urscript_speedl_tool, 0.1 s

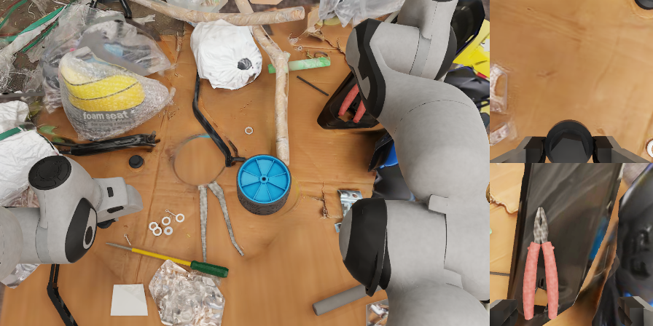R 341 816 579, 3 100 4, 88 -1 -48, 77. L -321 921 270, 0 100 0, 96 0 29, 34. Camera 973, 0 91 41, 100 0 0

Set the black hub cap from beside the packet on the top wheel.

speedl(in_tool([0.000, 0.000, 0.000, 0.00, 0.00, 0.00]), a=5) # right
rq_move(0) # right
speedl(in_tool([-0.003, 0.003, 0.019, 0.00, 0.00, 0.00]), a=5) # left
rq_move(255) # left
